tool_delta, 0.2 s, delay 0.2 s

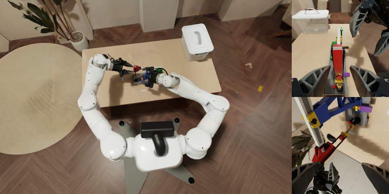R -29 1050 537, -73 54 42, -5 58 -81, 84. L -113 1054 592, 83 55 10, 13 -1 -99, 36. Camera 1280, 0 94 33, 100 0 0

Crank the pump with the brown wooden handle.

R533540476511497532488 L503498464502500500501
